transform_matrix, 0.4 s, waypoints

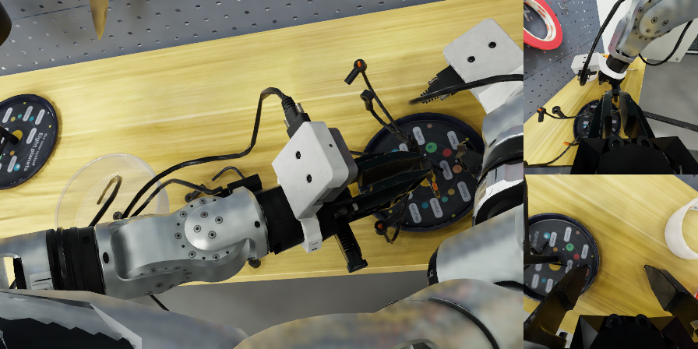R 331 -159 16, 42 25 -87, 60 -80 6, 82. L 241 -97 124, 50 -81 -30, -86 -50 -8, 10. Camera -15 -215 697, 37 37 -85, 15 -93 -33
right matrix: 0.684 0.597 0.419 0.331 0.545 -0.800 0.250 -0.159 0.484 0.058 -0.873 0.016; gripper: 0.082
left matrix: 0.086 -0.862 0.500 0.241 -0.297 -0.501 -0.813 -0.097 0.951 -0.078 -0.299 0.124; gripper: 0.010

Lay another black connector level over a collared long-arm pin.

right matrix: 0.696 0.586 0.415 0.329 0.545 -0.807 0.227 -0.163 0.468 0.068 -0.881 0.014
left matrix: 0.083 -0.868 0.489 0.238 -0.300 -0.490 -0.819 -0.098 0.950 -0.079 -0.301 0.122; gripper: 0.003
